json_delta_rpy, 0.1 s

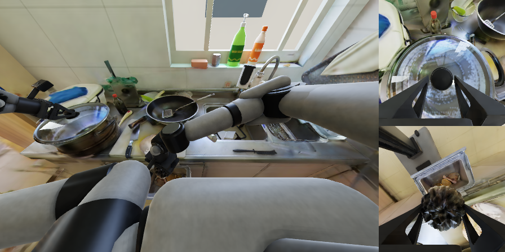R 255 171 55, -6 3 -100, 45 89 0, 74. L 448 622 197, 61 -23 -76, -35 -94 0, 55. Base. Camera 64 62 501, 70 0 -72, 0 -100 0

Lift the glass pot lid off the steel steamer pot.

{"right": {"position": {"x": -2.9, "y": 2.0, "z": -20.3}, "rotation": {"roll": -0.5, "pitch": -0.6, "yaw": 0.6}, "grip": 0.75}, "left": {"rotation": {"roll": 0.1, "pitch": 0.0, "yaw": 0.1}, "grip": 0.49}}
